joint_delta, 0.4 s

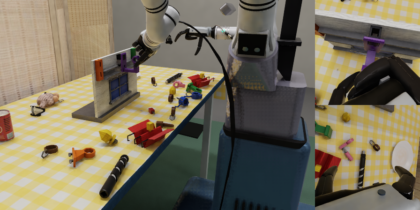R joints 6 -65 3 -93 -88 84 -3, 340 -392 188, 46 34 -82, 87 4 50, 104, tips -4 40 132, -5 160 141, -14 89 85, -32 88 81, -51 93 79. L joints -60 -78 -20 -111 45 35 108, 400 10 174, 49 12 -87, 21 -98 -2, 18, tips 13 75 132, 15 117 138, 20 86 84, 37 87 77, 56 94 73. Camera -49 878 391, 36 -86 -35, -92 -39 0

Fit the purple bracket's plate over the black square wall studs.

L499499493519510483486482t500500500
